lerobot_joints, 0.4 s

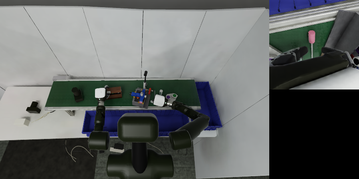R joints -32 -48 66 13 -82 -5 -33, 423 -158 57, 49 16 -86, 8 97 23, 30, tips -5 123 171, -8 171 177, -15 118 112, -34 121 109, -54 124 107. L joints -9 16 -1 12 64 -1 15, 506 265 114, 61 -32 -73, 77 5 63, 42, tips 6 122 170, 8 184 172, 20 125 109, 38 127 108, 58 129 106. Camera -161 9 1270, 51 2 -86, -1 -100 -2
{"right_j1.pos": -32.3, "right_j2.pos": -47.8, "right_j3.pos": 65.7, "right_j4.pos": 13.1, "right_j5.pos": -81.7, "right_j6.pos": -5.2, "right_j7.pos": -33.4, "right_grip.pos": 29, "right_thumb_x.pos": -5.4, "right_thumb_y.pos": 122.7, "right_thumb_z.pos": 171.3, "right_index_x.pos": -7.7, "right_index_y.pos": 171.0, "right_index_z.pos": 176.8, "right_middle_x.pos": -14.9, "right_middle_y.pos": 118.4, "right_middle_z.pos": 111.5, "right_ring_x.pos": -34.2, "right_ring_y.pos": 120.8, "right_ring_z.pos": 109.1, "right_little_x.pos": -54.0, "right_little_y.pos": 123.7, "right_little_z.pos": 107.4, "left_j1.pos": -8.8, "left_j2.pos": 15.9, "left_j3.pos": -0.6, "left_j4.pos": 12.5, "left_j5.pos": 64.0, "left_j6.pos": -0.8, "left_j7.pos": 14.6, "left_grip.pos": 42, "left_thumb_x.pos": 5.9, "left_thumb_y.pos": 122.2, "left_thumb_z.pos": 169.6, "left_index_x.pos": 8.5, "left_index_y.pos": 184.2, "left_index_z.pos": 172.4, "left_middle_x.pos": 19.5, "left_middle_y.pos": 124.9, "left_middle_z.pos": 108.6, "left_ring_x.pos": 38.2, "left_ring_y.pos": 126.6, "left_ring_z.pos": 108.4, "left_little_x.pos": 57.7, "left_little_y.pos": 129.1, "left_little_z.pos": 105.7}

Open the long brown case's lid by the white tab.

{"right_j1.pos": -30.8, "right_j2.pos": -55.5, "right_j3.pos": 63.9, "right_j4.pos": -3.7, "right_j5.pos": -78.7, "right_j6.pos": -4.8, "right_j7.pos": -24.5, "right_grip.pos": 40, "right_thumb_x.pos": -5.5, "right_thumb_y.pos": 122.1, "right_thumb_z.pos": 171.5, "right_index_x.pos": -7.7, "right_index_y.pos": 172.5, "right_index_z.pos": 177.2, "right_middle_x.pos": -14.9, "right_middle_y.pos": 118.4, "right_middle_z.pos": 111.5, "right_ring_x.pos": -34.2, "right_ring_y.pos": 120.8, "right_ring_z.pos": 109.1, "right_little_x.pos": -53.9, "right_little_y.pos": 123.7, "right_little_z.pos": 107.3, "left_j1.pos": -16.6, "left_j2.pos": 20.3, "left_j3.pos": -2.0, "left_j4.pos": 10.8, "left_j5.pos": 60.7, "left_j6.pos": 2.5, "left_j7.pos": 1.2, "left_grip.pos": 49, "left_thumb_x.pos": 5.9, "left_thumb_y.pos": 122.6, "left_thumb_z.pos": 169.4, "left_index_x.pos": 8.5, "left_index_y.pos": 184.1, "left_index_z.pos": 172.4, "left_middle_x.pos": 19.5, "left_middle_y.pos": 124.9, "left_middle_z.pos": 108.6, "left_ring_x.pos": 38.2, "left_ring_y.pos": 126.6, "left_ring_z.pos": 108.4, "left_little_x.pos": 57.7, "left_little_y.pos": 129.1, "left_little_z.pos": 105.7}
